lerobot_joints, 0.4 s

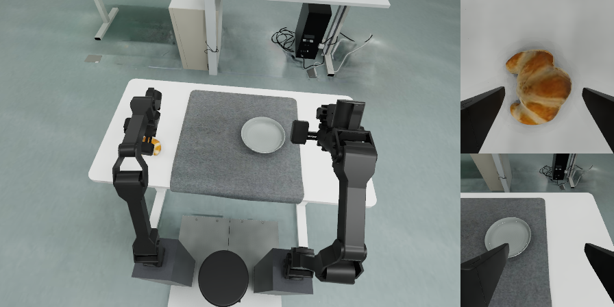R joints 0 79 105 -66 1 0, 347 -252 290, 77 -1 -64, -1 -100 0, 85. L joints 6 118 110 -76 -19 -87, 413 347 49, 6 34 -94, 99 5 9, 86. Camera -103 -13 857, 51 2 -86, 8 -100 2
{"right_j1.pos": -0.1, "right_j2.pos": 78.9, "right_j3.pos": 105.1, "right_j4.pos": -65.9, "right_j5.pos": 0.5, "right_j6.pos": 0.2, "right_grip.pos": 99, "left_j1.pos": 5.7, "left_j2.pos": 118.4, "left_j3.pos": 109.9, "left_j4.pos": -75.7, "left_j5.pos": -19.4, "left_j6.pos": -87.4, "left_grip.pos": 100}

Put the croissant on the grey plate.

{"right_j1.pos": -0.1, "right_j2.pos": 78.9, "right_j3.pos": 105.1, "right_j4.pos": -65.9, "right_j5.pos": 0.5, "right_j6.pos": 0.2, "right_grip.pos": 99, "left_j1.pos": 6.2, "left_j2.pos": 118.2, "left_j3.pos": 107.5, "left_j4.pos": -73.2, "left_j5.pos": -19.1, "left_j6.pos": -86.6, "left_grip.pos": 100}
